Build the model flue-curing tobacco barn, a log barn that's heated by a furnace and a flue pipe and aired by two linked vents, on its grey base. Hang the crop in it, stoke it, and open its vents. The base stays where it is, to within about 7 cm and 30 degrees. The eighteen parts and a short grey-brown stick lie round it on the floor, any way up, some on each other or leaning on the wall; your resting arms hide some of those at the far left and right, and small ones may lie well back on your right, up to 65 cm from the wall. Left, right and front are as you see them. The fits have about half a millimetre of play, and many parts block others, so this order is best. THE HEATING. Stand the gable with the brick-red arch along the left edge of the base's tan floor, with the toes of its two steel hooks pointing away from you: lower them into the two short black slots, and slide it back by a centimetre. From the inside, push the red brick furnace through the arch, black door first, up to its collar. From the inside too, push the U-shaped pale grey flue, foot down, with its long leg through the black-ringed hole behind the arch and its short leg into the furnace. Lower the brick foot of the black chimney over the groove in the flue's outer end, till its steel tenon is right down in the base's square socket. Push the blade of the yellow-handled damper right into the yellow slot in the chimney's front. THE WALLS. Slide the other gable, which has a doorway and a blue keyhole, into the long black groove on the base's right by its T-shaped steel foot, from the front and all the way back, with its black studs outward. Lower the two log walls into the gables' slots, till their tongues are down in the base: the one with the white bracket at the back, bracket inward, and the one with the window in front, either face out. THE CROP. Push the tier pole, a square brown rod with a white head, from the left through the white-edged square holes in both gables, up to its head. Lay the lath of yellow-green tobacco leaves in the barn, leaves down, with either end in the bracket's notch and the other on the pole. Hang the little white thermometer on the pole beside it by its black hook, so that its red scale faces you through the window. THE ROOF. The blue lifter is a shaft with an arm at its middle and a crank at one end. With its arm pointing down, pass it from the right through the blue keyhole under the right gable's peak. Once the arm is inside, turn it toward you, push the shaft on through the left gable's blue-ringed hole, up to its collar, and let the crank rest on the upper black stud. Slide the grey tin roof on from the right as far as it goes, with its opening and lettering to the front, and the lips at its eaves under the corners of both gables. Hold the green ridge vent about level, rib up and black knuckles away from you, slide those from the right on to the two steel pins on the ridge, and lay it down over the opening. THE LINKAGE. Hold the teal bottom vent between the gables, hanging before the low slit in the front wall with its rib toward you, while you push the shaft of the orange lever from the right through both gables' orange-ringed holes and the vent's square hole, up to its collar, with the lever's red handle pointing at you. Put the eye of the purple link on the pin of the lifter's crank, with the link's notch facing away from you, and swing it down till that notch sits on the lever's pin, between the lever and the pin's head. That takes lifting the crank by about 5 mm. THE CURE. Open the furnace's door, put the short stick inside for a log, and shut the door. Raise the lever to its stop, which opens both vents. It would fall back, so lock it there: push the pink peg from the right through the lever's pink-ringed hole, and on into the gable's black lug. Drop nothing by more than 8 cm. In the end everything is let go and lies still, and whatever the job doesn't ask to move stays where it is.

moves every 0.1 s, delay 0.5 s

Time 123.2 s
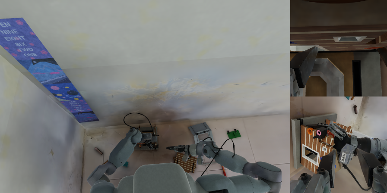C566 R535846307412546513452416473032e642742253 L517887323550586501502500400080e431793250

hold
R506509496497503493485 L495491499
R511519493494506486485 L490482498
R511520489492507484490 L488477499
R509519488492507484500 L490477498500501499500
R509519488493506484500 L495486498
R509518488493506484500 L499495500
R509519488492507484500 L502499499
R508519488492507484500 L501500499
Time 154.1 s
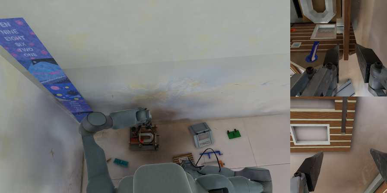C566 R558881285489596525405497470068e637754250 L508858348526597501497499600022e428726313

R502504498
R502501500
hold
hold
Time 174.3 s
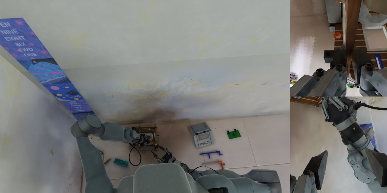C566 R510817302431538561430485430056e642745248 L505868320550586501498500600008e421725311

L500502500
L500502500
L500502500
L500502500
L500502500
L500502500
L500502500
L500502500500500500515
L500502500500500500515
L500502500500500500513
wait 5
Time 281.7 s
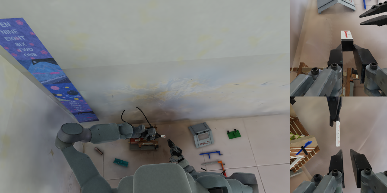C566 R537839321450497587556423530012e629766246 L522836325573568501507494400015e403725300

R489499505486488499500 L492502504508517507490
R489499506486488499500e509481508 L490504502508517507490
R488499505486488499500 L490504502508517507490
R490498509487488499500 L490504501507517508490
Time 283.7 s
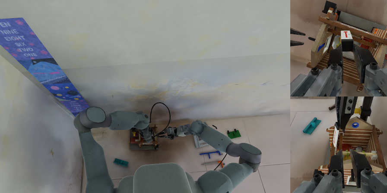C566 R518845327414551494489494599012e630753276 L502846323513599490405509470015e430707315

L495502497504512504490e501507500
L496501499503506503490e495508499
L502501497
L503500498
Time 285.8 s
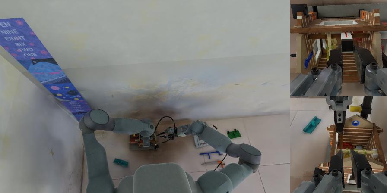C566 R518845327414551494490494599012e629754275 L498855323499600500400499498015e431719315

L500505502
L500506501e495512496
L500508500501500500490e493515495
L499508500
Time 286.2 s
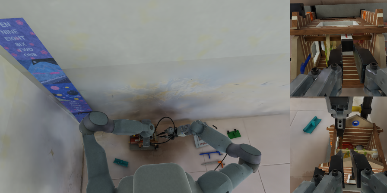C566 R518845327414551494490494599012e629754275 L497859323499600500400499498015e430724314

L500504500
L499501502
hold
hold
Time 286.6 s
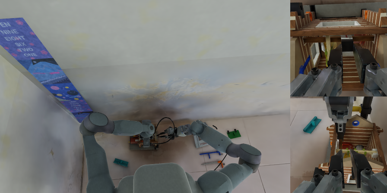C566 R518845327414551494490494599012e629754275 L497861323499600501400499498015e429727314

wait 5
L500500501
L500500502
L500502501
L500505501e496510496
L500507500e495512495
L500507500
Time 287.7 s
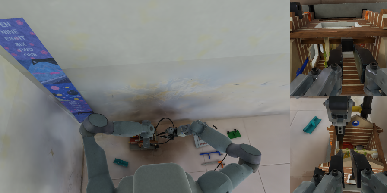C566 R518845327414551494490494599012e629754275 L497862323499600501400499498015e429729313

L500505500
L500505501
L500505501
L500505501e496510496
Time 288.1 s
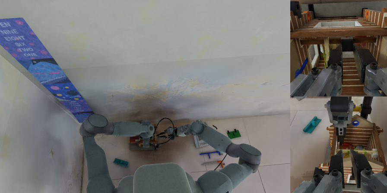C566 R518845327414551494490494599012e629754275 L497864323499600501400499498015e428731312

L499503501e496509496
hold
hold
hold
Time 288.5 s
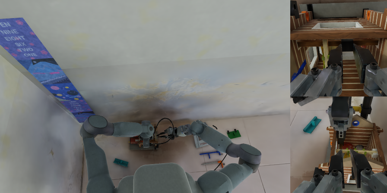C566 R518845327414551494490494599012e629754275 L497865323499600501400499498015e428733312

L500500501500500500514
L500500501500501500507
L500500501500500500505
hold
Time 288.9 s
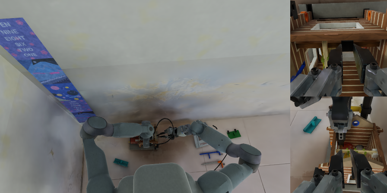C566 R518845327414551494490494599012e629754275 L497866323499600501400499498015e427735311

hold
hold
hold
hold
hold
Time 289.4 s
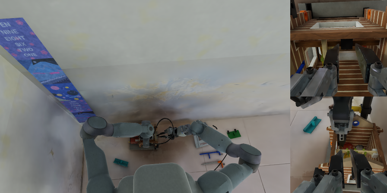C566 R518845327414551494490494599012e629754275 L497866324499600501400499498022e427735311

hold
R500500500500500500508 L500492499
R500500500500500500508 L500485499
R500500500500500500506 L501483501
L501489501
L501491500e493502497
L500491500e493502496
L502492499
L501493498
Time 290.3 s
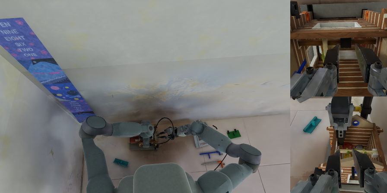C566 R518845327414551494490495599020e629754275 L497862324499600501400499498022e426734311

L500492500
L500491501
L500493501
L500496501
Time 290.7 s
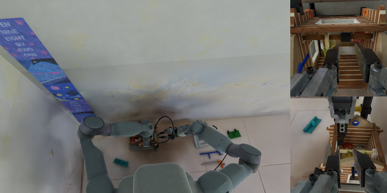C566 R518845327414551494490495599020e629754275 L497859324499600501400499498022e424733310

L499498500e497503498
Le497503498
hold
hold
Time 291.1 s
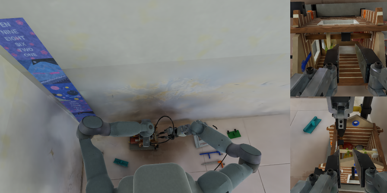C566 R518845327414551494490495599020e629754275 L497856324499600501400499498022e423732310

R504505499500500499500e501499500
R517519496499500496500e501496502
R538538493498500491500e503493504
R561554489497500486500e504489505
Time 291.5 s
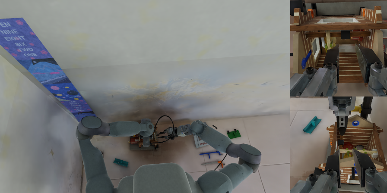C566 R518845327414551494490495599020e629754275 L497856324499600501400499498022e423732310

R582563486497500483500e505486506
R601566482497500481500e505484507
R620562480497500478500e505483507
R635553478497499476500e506482506
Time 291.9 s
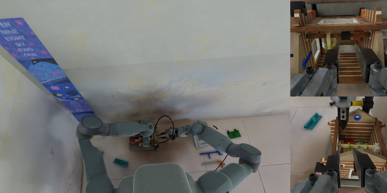C566 R524852325417555493489497599020e630752276 L497856324499600501400499498022e423732310

R643539478497498476500e505482506
R644524478497498476500e505482505
R638510480498498478500e505483504
R625498482498497480500e504485503
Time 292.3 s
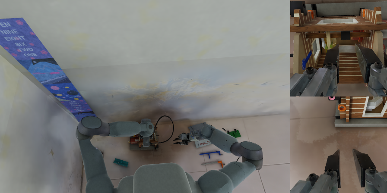C566 R562877318433574489489504599020e632747279 L497856324499600501400499498022e422732310

R606491485498497483500e504488502
R579488490499498488500e503490501
R548491494500499492500e502494500
R520496498500499497500e501496500
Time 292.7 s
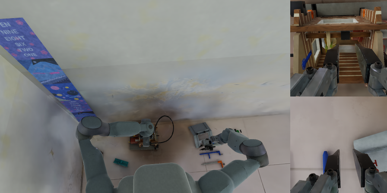C566 R618888308460590485488512599020e634740281 L497856324499600501400499498022e422732310

R503499500
hold
hold
hold
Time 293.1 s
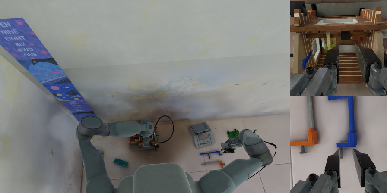C566 R651885303478596482488516598020e635736281 L497856324499600501400499498022e422732310

R498508496
R497514494500501499500
R497514494
R498511497
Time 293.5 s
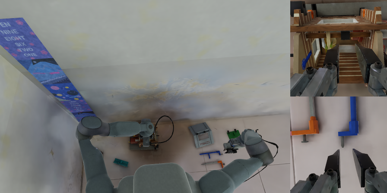C566 R652885304478596482487516598020e634737281 L497856324499600501400499498022e422732310

R498510499
R498509500
R500505500
R500504500
R499506500
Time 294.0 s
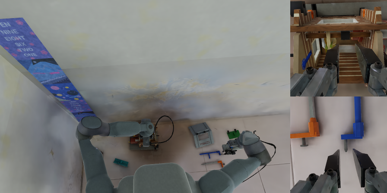C566 R651890301479596481488516598020e633740282 L497856324499600501400499498022e422732310

R497508500
R498507500
R499504501501500500480e500506495
R500501501501500500480e502503495
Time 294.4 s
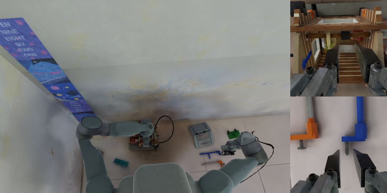C566 R650892301479596481488516598020e632742282 L497856324499600501400499498022e422732310

R500500501500501501489
hold
hold
hold
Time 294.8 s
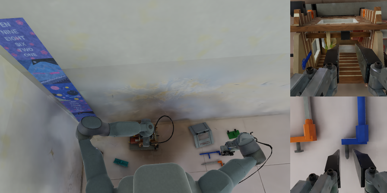C566 R649895301479596482487516598012e631745282 L497856324499600501400499498022e422732310

hold
hold
hold
hold
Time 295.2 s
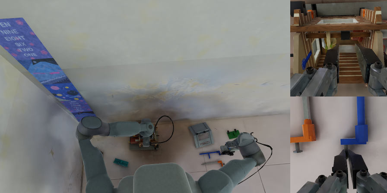C566 R649895301478596482488516598005e631744281 L497856324499600501400499498022e422731310

R500487500 L501481500
R500475500 L501462500
R487468505506500501496 L503452504
R471469509512500502496 L502452503
R459478511514500504496 L502456502e489481497
R456488511514500504496 L502459502e491483497
R465493508511500503496 L503469501
R468493507511500503496 L502469502
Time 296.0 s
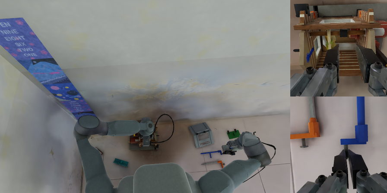C566 R650887302480597485488512599005e636736278 L497844323499600500400499498022e419726310

R467492511513500502496 L501466501
R470493507511500502496 L501469503
R468493508512500503496 L502484502e502480501
R466492510514501503496 L501495501e504483502
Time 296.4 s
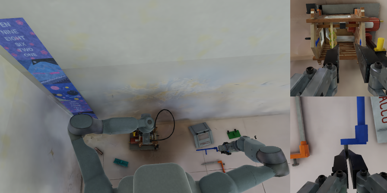C566 R637881306477597504489493599005e643724268 L497829323499600501400499498022e416719309

R471494504510500502496
R471495504510500502496
R468493509513501502496
R472495503510500502496 Le504490502
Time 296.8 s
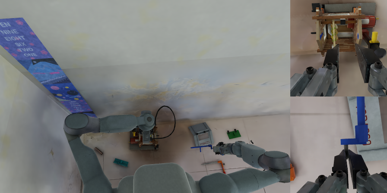C566 R626878313475594523490473596005e645721263 L498818323500600501400500498022e414713309

R471496503510499502496 Le504488502
R469494506513500501496 L498500501
R471496502509500502496
R471497501509500502496
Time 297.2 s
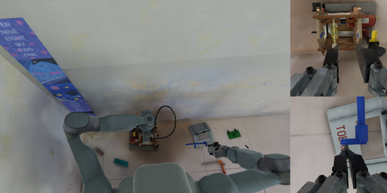C566 R615874318474587541492455589005e646721262 L497818324499600501400499498022e415709309

R470494508514500502496
R471497503510500502496
R474497503509500501496 Le504491501
R470493509513500502496 Le504491501
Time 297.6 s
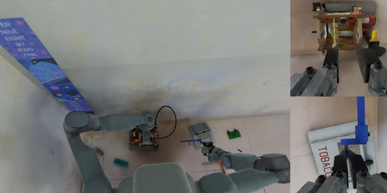C566 R603872321472579555493441581005e644725264 L498818324499600501400499498022e416707309

R472495505510500502496
R474497505510500501496
R471495509514501502496
R473497506511500502496
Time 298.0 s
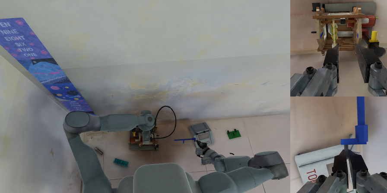C566 R594869326472567569494427569005e642731267 L498818323500600501400500498022e416707309

R477500505510500501496
R478498509511501501496
R475499507510500501495
R488500503506500500495
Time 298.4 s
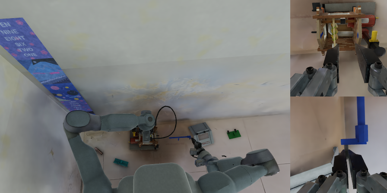C566 R581865331470551580497415553005e638741271 L497818324499600501400499498022e417705310

R491502503505501500495
R490501505506501500495
R486501504505500501495
R492501503504500500495 Le502495501
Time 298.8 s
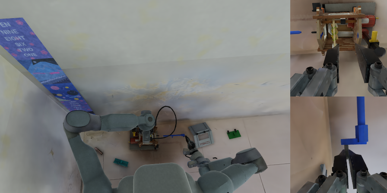C566 R571864334470538587498408540005e632751274 L497818323499600501400499498022e417705310

R493501502504500500495 Le502495501
R493501502503500500495
R494501502503500500495e497509493
R494500503503501500495e497510491
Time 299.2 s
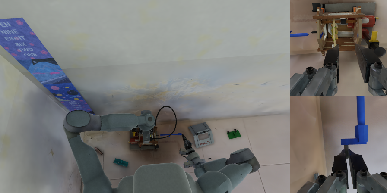C566 R567864335470531590499405533006e628758274 L497818323499600501400499498022e417705310

R495501501502501500495
R496501500
hold
hold
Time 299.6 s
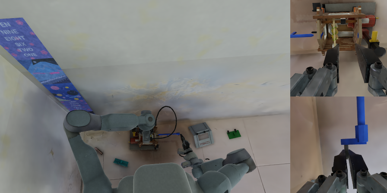C566 R564863337470526592499404527006e625761274 L497818323499600501400499498022e417704310

hold
hold
hold
R499499499
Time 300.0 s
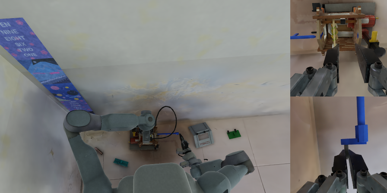C566 R563864337471525592500403526006e624763272 L497818323499600501400499498022e417704310

R497499499
R495500499
R493500500
R493500500e500504493
R494500500e501504492
R496501499
R495501499
R493501499
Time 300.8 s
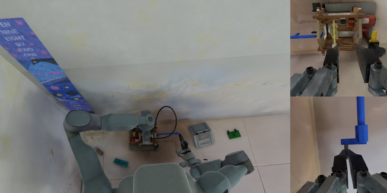C566 R561864337470524592499403525006e624764272 L497818323499600501400499498022e418704310

R495501499
R498501499
hold
hold
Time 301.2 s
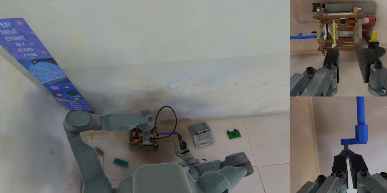C566 R559864337470524592499403525006e624765270 L497818323499600501400499498022e418704310

R491501499
R482501499
R478501499
R483501499
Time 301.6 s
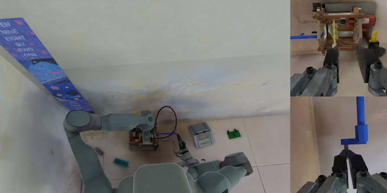C566 R558864337470524592500403525005e623766270 L497818323499600501400499498022e418704310

R487501499
R493501499
R494501499e499504494
R494501499e499505493
R494500499
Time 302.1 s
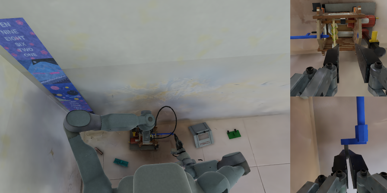C566 R551864337470524592500403525006e621768271 L497818323499600501400499498022e418704310

R492500499
R491501499
R493501499
R497501499
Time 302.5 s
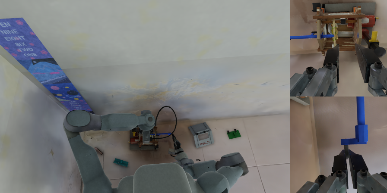C566 R548864337470524592500403525006e619770270 L497818323499600501400499498022e418704310

hold
hold
hold
R497501500
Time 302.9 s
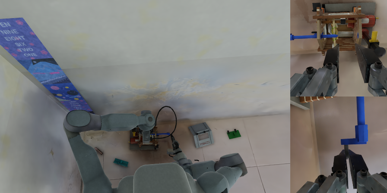C566 R545864336470524592500403525006e619771270 L497818323499600501400499498022e418704310

R494501500
R493500499
R494500499
R494500500
R493500500
R496500500
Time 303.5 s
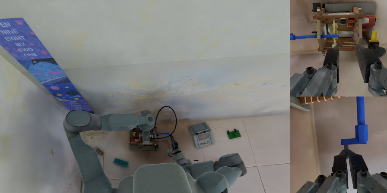C566 R544864336470524592500403525006e618771270 L497818323499600501400499498022e418704310

hold
hold
hold
R496500500
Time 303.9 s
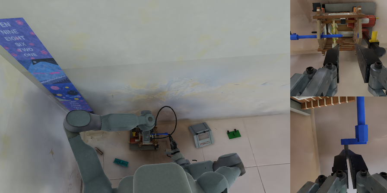C566 R541864336470525592500403526005e617772270 L497818323499600501400499498022e418704310

R491500500
R488500499
R488500499
R493501498492500500495
R498501496484500500495
